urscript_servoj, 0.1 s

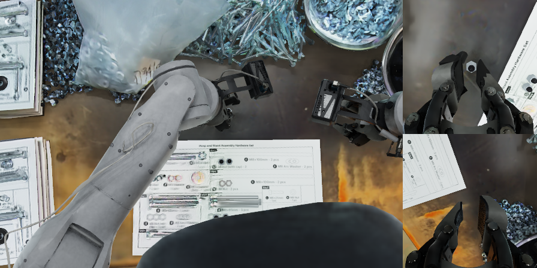R joints 39 -21 -63 -115 -19 -17 29, 347 -252 142, 18 38 -91, 91 -42 0, 20. L joints 50 -91 -45 -66 70 -39 -65, 413 -56 35, 7 -37 -93, -98 -19 0, 11. Camera 190 25 1047, 18 -2 -98, -12 -99 0
servoj([0.6812, -0.3735, -1.1042, -2.0106, -0.3336, -0.2936, 0.4980]) # right
rq_move(212) # right
servoj([0.8734, -1.5835, -0.7772, -1.1530, 1.2186, -0.6733, -1.1364]) # left
rq_move(231) # left

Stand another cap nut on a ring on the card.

rq_move(215) # right
servoj([0.9144, -1.5547, -0.7827, -1.2416, 1.1980, -0.6581, -1.1867]) # left
rq_move(244) # left
